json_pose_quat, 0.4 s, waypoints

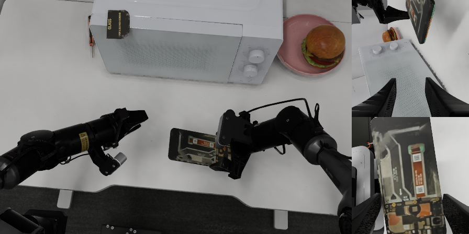R 229 -105 112, -6 56 -83, 98 -14 -16, 83. L 259 87 194, 52 -73 -45, -15 44 -89, 38. Camera 6 -22 942, 34 3 -94, 9 -100 0
{"right": {"position": [0.229, -0.105, 0.112], "rotation": [0.245, -0.737, -0.608, -0.164], "gripper": 0.083}, "left": {"position": [0.259, 0.087, 0.194], "rotation": [0.194, -0.205, 0.826, -0.489], "gripper": 0.038}}

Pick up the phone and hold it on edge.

{"right": {"position": [0.227, -0.107, 0.114], "rotation": [0.247, -0.735, -0.609, -0.168], "gripper": 0.071}, "left": {"position": [0.226, 0.063, 0.171], "rotation": [0.141, -0.115, 0.860, -0.478]}}
